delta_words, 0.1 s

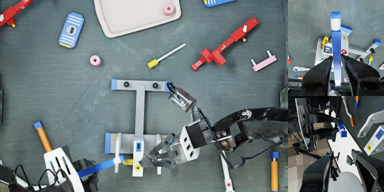R 16 677 -109, -88 34 -32, 32 94 11, 31. L -101 719 -140, 28 95 12, -38 -1 92, 14. Camera 871, 2 100 3, 100 -2 0

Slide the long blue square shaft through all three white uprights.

R right 0 close 1 L right 7 up 8 near 9 tipnear 1 cw 2 tipright 2 close 14
